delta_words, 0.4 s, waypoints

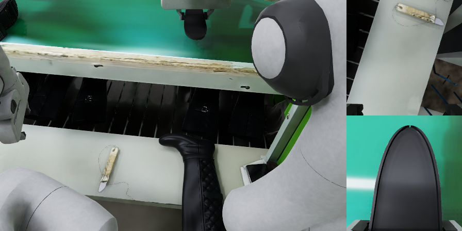R 72 446 771, -1 99 16, 100 0 6, 60. L -404 605 475, 0 100 0, 19 0 -98, 75. Camera 841, 1 77 64, 100 -2 0

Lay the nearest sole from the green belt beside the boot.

R left 20 near 60 ccw 1 close 6 L left 1 down 1 cw 1
